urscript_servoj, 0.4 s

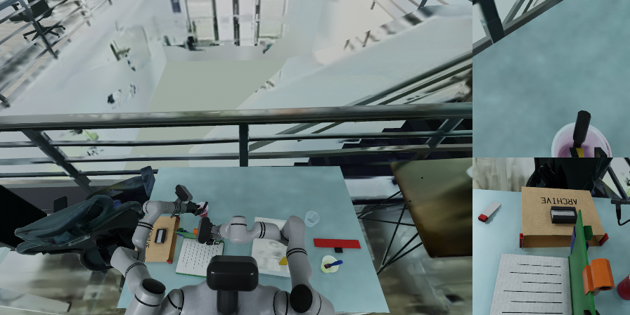R joints 75 108 -117 -99 -124 -84 183, 291 126 191, 21 48 -85, 98 -10 18, 3. L joints -35 -90 93 67 109 69 -138, 471 198 100, 38 -45 -81, -77 -64 0, 25. Camera -72 -48 1233, 62 4 -78, 2 -100 -3
servoj([1.3064, 1.8772, -2.0493, -1.7353, -2.1700, -1.4654, 3.1974]) # right
rq_move(242) # right
servoj([-0.6031, -1.5685, 1.6175, 1.1705, 1.9041, 1.2067, -2.4076]) # left
rq_move(157) # left

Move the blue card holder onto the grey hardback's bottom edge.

rq_move(255) # right
servoj([-0.5448, -1.4185, 1.5284, 1.2467, 1.7509, 1.3618, -2.2762]) # left
rq_move(153) # left
